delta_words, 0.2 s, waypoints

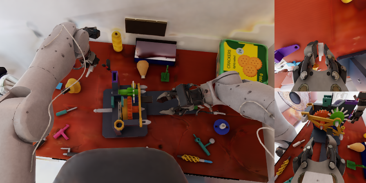R 82 705 223, -94 28 -17, -18 -2 98, 38. L -197 805 452, 8 98 18, 95 -2 -31, 17. Camera 852, 0 93 37, 100 0 0

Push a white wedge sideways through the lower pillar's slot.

R right 1 near 14 ccw 1 tipleft 1 open 1 L right 13 up 19 away 1 cw 1 close 17
